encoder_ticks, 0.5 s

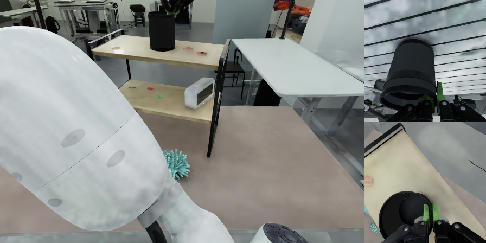R joints 32 11 1 -75 3 117 -3, 603 6 564, 39 31 -87, 62 -79 0, 7. L joints -54 29 -40 -124 -12 141 -69, -106 -138 83, -42 8 -90, -17 -98 0, 7. Camera -74 -9 674, 80 -3 -60, -3 -100 2
2410,2178,2062,1190,2083,3379,2013,7,1436,2373,1598,641,1917,3655,1268,7

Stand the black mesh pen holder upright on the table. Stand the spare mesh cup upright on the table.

2403,2180,2054,1267,2091,3304,2001,0,1457,2308,1573,641,1883,3598,1272,0
